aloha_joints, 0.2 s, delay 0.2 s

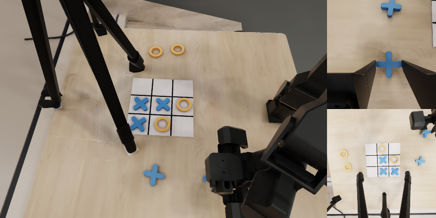R joints 59 82 39 -33 20 53, 185 192 37, 41 2 -91, 6 -100 0, 43. Camera 295 285 544, 3 -46 -89, -100 -7 0
[1.024, 1.432, 0.684, -0.574, 0.348, 0.922, 0.50]

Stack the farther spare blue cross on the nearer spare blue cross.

[0.710, 1.625, 0.917, -0.505, 0.258, 0.595, 0.00]
